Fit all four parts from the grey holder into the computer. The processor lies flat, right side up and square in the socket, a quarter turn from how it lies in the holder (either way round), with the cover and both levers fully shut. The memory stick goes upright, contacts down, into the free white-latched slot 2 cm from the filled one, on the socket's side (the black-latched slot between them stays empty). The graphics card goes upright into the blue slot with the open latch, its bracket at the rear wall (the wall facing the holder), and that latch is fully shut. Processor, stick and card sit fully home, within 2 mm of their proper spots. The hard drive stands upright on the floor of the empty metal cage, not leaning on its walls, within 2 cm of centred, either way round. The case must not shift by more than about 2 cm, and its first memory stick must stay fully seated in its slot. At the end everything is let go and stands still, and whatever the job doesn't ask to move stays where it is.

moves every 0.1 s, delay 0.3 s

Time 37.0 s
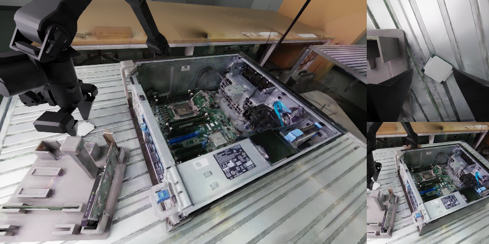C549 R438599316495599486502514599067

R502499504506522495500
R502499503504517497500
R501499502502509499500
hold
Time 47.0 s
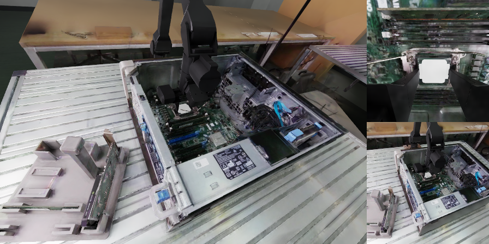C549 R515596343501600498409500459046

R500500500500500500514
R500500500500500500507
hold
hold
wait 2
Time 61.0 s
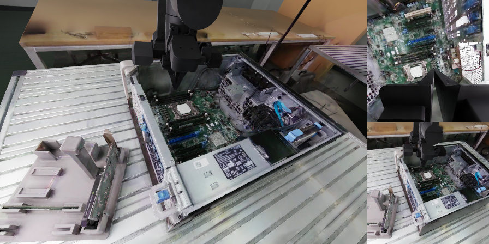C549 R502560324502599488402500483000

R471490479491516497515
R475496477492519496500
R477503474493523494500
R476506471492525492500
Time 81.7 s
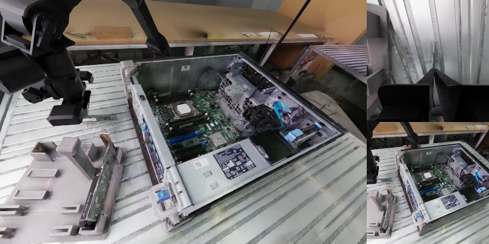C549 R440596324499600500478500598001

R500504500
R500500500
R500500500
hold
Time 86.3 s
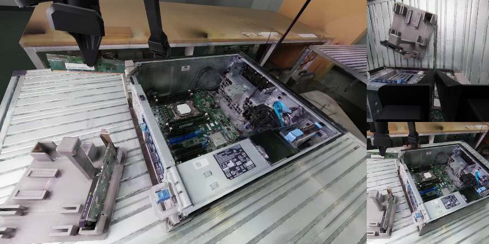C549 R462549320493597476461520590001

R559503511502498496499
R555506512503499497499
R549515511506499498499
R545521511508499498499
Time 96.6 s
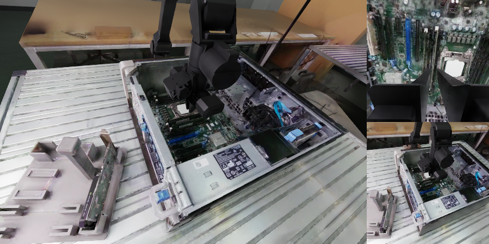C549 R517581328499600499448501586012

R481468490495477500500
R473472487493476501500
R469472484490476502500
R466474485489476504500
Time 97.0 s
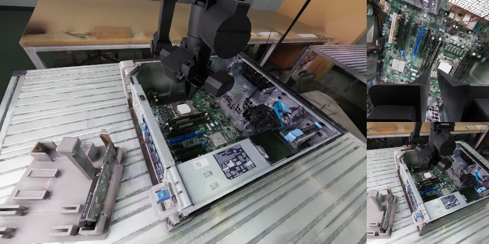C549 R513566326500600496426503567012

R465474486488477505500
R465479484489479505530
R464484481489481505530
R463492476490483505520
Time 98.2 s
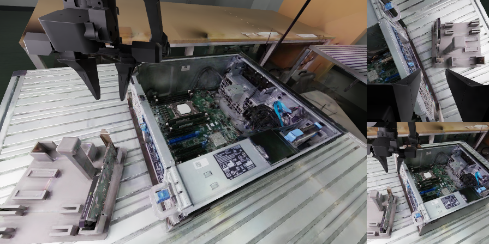C549 R473554300506592461400505498040

R497523493504500499500
R500520495504500499500
R500516497504500499500
R500507498
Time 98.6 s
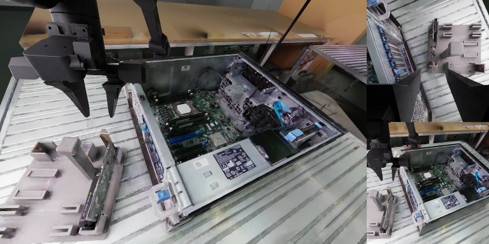C549 R469561295507592463400505494040

hold
hold
hold
hold
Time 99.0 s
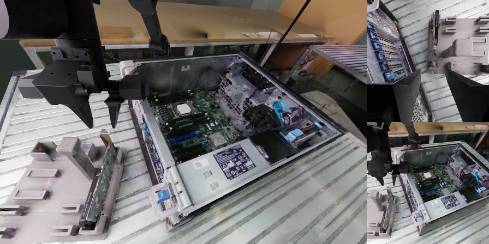C549 R470567294508594467400506494040

hold
R500506498500501500500
R500513496500502500500
R499516497
R499513498
R500510500
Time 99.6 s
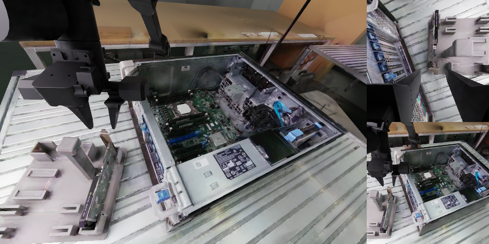C549 R470568294508594467400506495040

R500509500
R500506500
R500502500
R500500500500501500460
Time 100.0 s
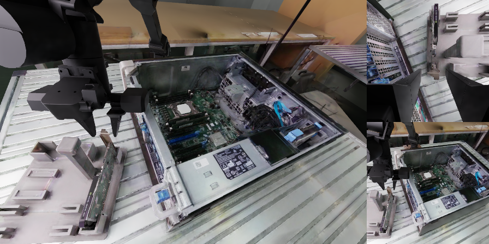C549 R469573293507594467400506496040

R500500500500500500460
R500500500500500500473
R500500500500500501482
R500500500500500501482
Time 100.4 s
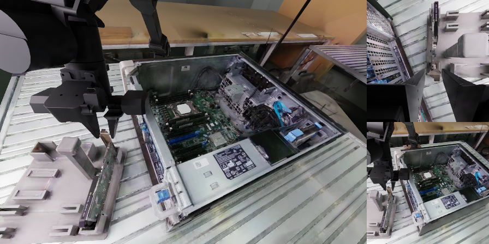C549 R470574293507594467400506496023

R499500501501500500482
hold
hold
hold
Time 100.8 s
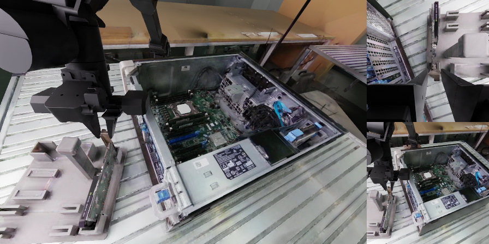C549 R470574293507594467400506496018

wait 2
R500495500
R500489500
R500485501499500500490
R500483501
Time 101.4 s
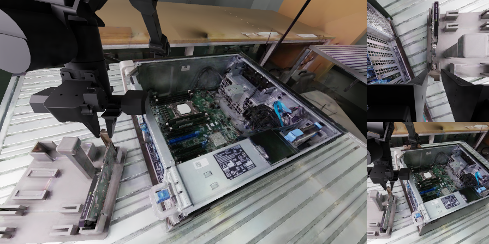C549 R469574293507594467400506496018

R500480500496500501490
R500475501494500501490
R501471504493500501490
R500467507493500502490
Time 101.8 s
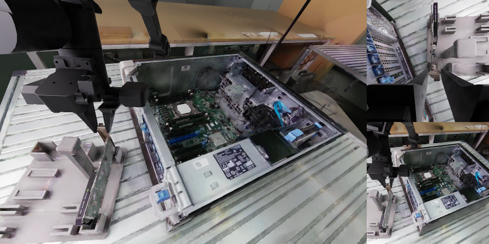C549 R469568293507594466400506496018

R500462513494500502490
R500460517494500503490
R497464521495500503490
R493469522497499503490
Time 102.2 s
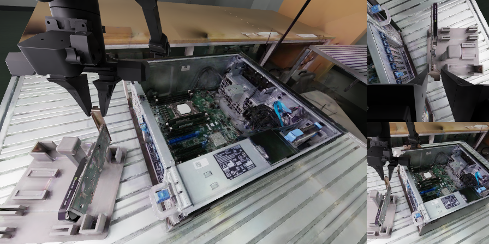C549 R469557295505591458400504496018

R486477524499497504490
R481481526500496505490
R471489529502494506490
R465494531504492506490
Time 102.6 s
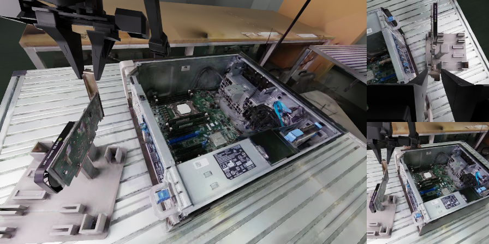C549 R467543303502588453400499495018

R459500535505490506490
R457502539505489506490
R461509536504489506490
R465515532503490505490
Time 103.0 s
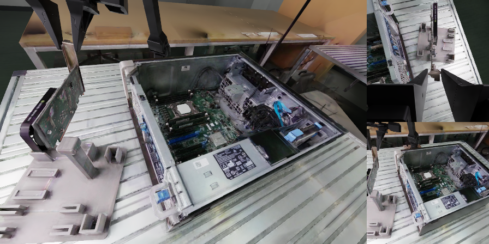C549 R455538315500590456401492485018

R469525528502492505490
R471533526501493505490
R474541528500493505490
R477545531500494504490
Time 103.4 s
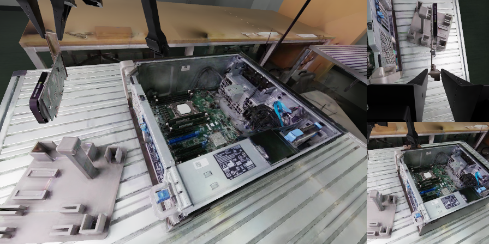C549 R440543329500592460405487471018

R482543528501495502490
R486539524502495501490
R490534518502496500490
R491531514502497499490
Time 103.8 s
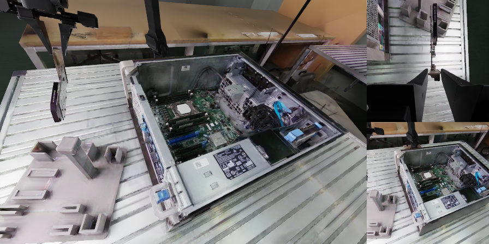C549 R430559341499592460409482462018

R494523509
R496516506501499498490
R498507503
R499503500
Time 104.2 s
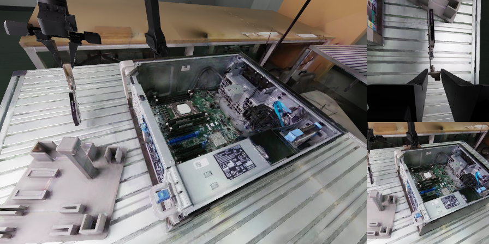C549 R426572348501593462411484458018

hold
hold
hold
hold
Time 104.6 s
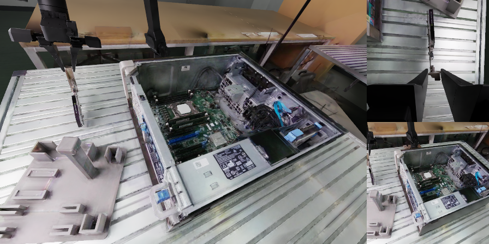C549 R425575349503593463411485457018

R500501500498501499490
R501503499496502498490
R500505500495503498490
R501503500497502498490
R500503500497502498490
R500503499496502498490
R500505500495503498490
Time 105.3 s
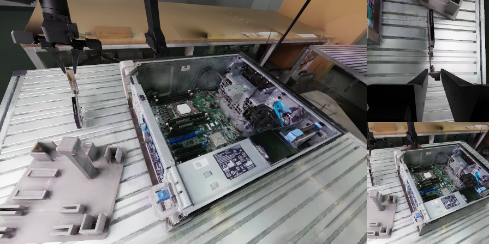C549 R426576349504591459410485460018

R499502500496502499490
R500502500
R500503500
R500504501
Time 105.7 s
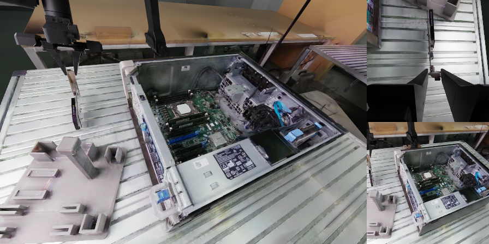C549 R426578349505589454408486463018

R499504500
R499504500
R500503500
R500504500
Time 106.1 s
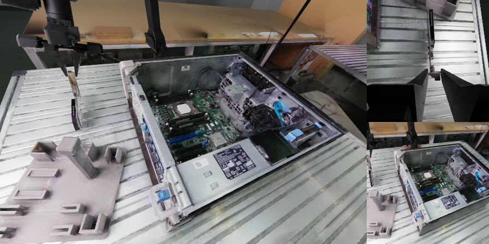C549 R426579349505588453408486464018

R500506501
R500500500
R500500500
hold
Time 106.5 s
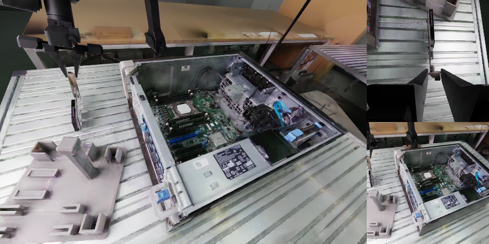C549 R426579349504588452408485464018

hold
hold
R500501501500500500514
R500501500500500500509
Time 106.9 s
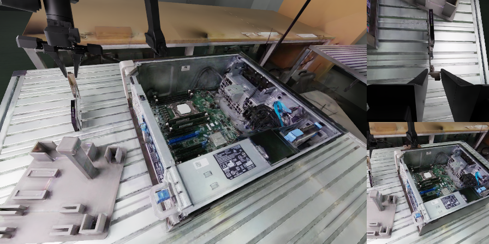C549 R425579348504588452408485463017

R500501501500500500508
hold
hold
hold
R499506499501499502500
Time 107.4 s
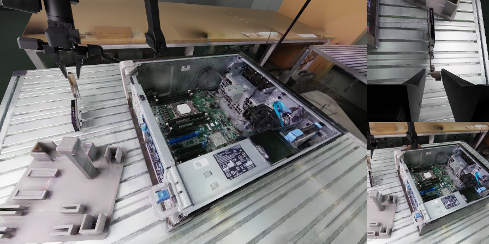C549 R426580349505588453408485463025

R498512498503498503500
R497516498505497503500
R497517499506497503500
R499515495508500504500
R501514490510502504500
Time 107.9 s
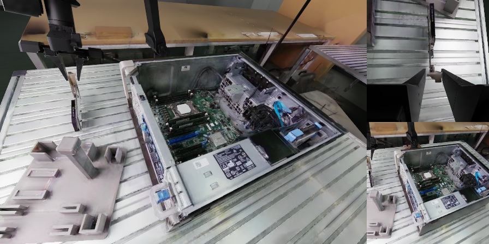C549 R425583348503589455409484462025

R504510482513503506500
R506509479516504507500
R511506474516503507500
R513504473514503506500
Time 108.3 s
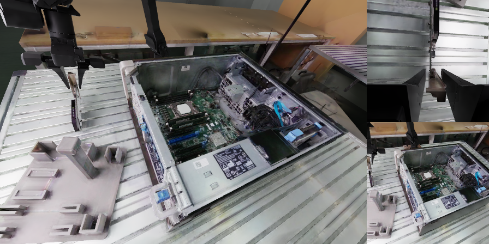C549 R425589345498594466410483459025

R513501472510503505500
R513500472507502504500
R510500479505501502500
R508500485503501501500
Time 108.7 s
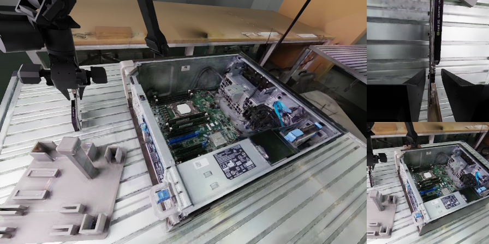C549 R429591335488598487411483458025

R504501493
R501501498
R500501500501500500474
R499501501501500500474
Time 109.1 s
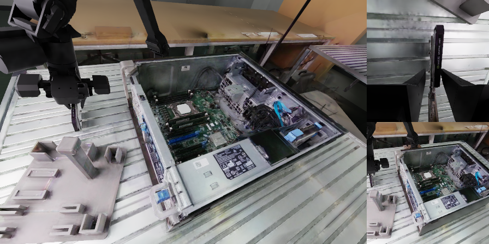C549 R433591327485599493411484459025

R499500500500500500486
R501501500500500500488
R500500500500500500488
R500501501501500500488
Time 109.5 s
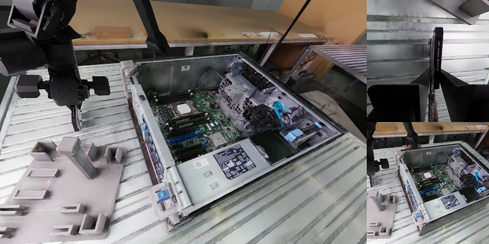C549 R433592327485599494410484459012

hold
hold
hold
hold
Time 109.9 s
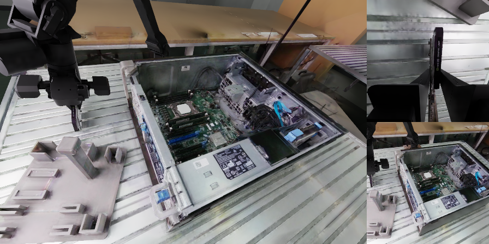C549 R433592327485599494410483459012

R500493500
R500486501
R499473500499497499490
R499462498498495498490
R498449497497492497490
R498443498496490496490
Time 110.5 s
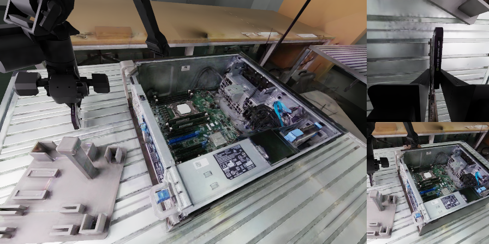C549 R433589327485599495410484458012

R501441498494486500490
R503442498493484503490
R506450496492484507490
R507457495491484509490
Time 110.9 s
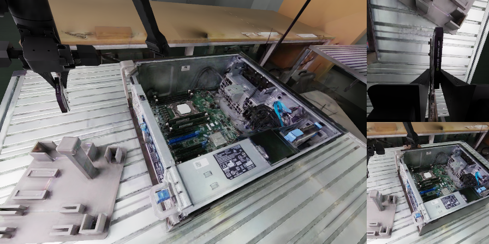C549 R433569326491599488415486449012

R513468493493485508490
R518473491494485507490
R527479490495485505490
R533484490497485503490
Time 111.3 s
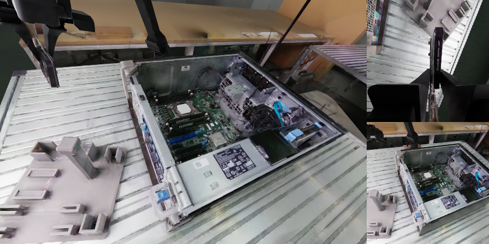C549 R435550324487596475430474433012

R544490488499483502490
R553493487500481502490
R559495489500480501490
R562494492500480501490
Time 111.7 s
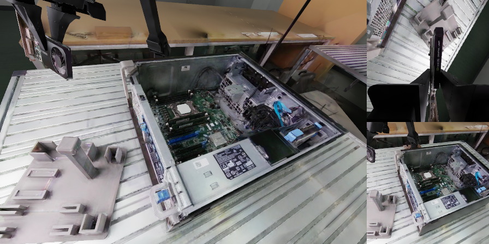C549 R446543320488594467448466422012

R563495495500479502490
R563496497500478502490
R563498498500476503490
R563499499500476503490
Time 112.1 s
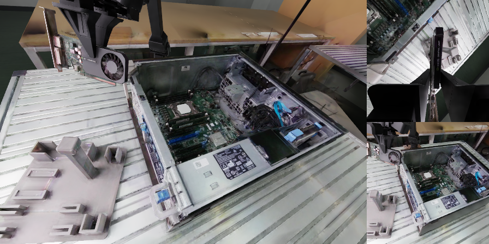C549 R470541316496594465472466410012

R559500501499477503490
R556501503499478503490
R547505504500481503490
R540507503501483502490
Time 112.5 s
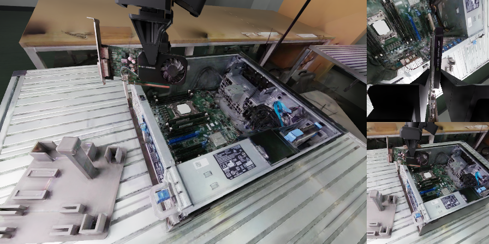C549 R496541315504594466504465406012

R530515500503487502490
R525519498504490502490
R517527496506493503490
R512533494508495503490
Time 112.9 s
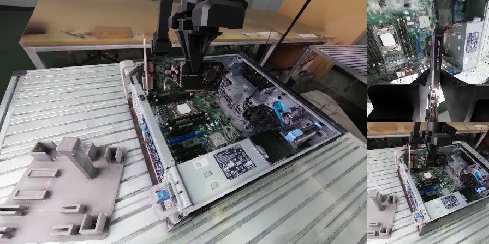C549 R514543317510594468529467410012

R506543493511496504490
R503548491512498504490
R499546493511499504490
R497541494510500503490
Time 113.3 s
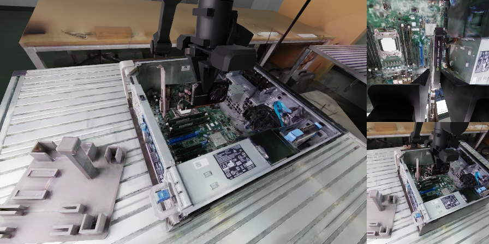C549 R521555315509597479538477411012

R495533496508500502490
R494528496507500502490
R494520497504500502490
R495513496502500501490
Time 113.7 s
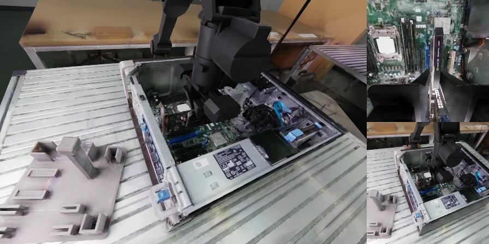C549 R520573313504600494540493409012

R496506498
hold
hold
hold
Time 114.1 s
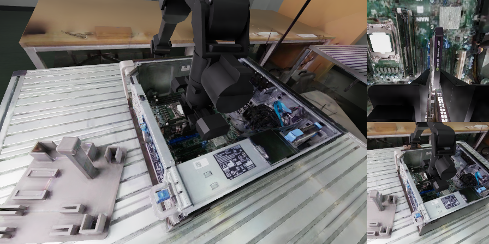C549 R518581312503600500540499409012

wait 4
R500501500
R499502500
R498503500500499500490
R498503499
R500504499
R500505499
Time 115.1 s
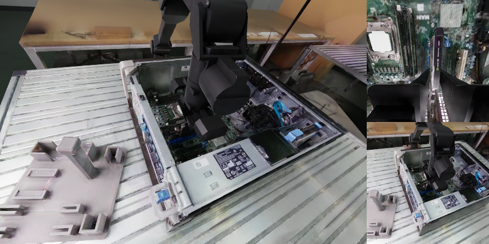C549 R518582312503600501540499409012

R500504500
R500503500
R500504500
R500504500
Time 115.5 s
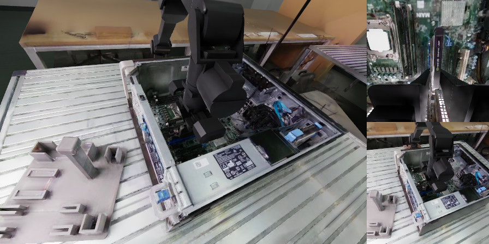C549 R517583312503600500541499409012

R500505500
R500506500
R500506500
R500506500
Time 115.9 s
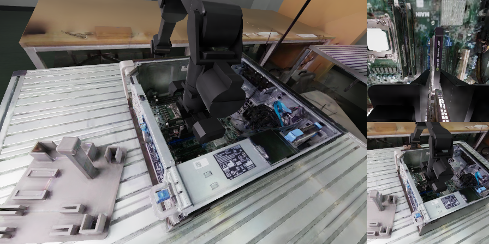C549 R517584312503600499541498409012

R500508500
R500507500
R500506500
R500508501
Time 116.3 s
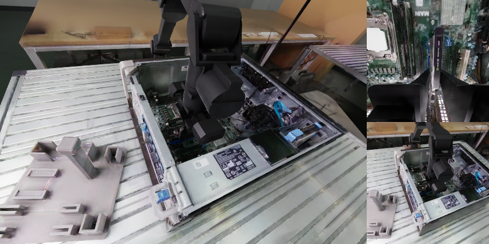C549 R517585311503600499541498409012

R500508501
R500507501
R500507501
R500506501
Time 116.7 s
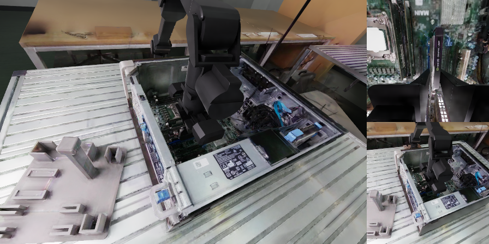C549 R517585311503600498541497409012

R500506501
R500507500
R500506501
R500507501
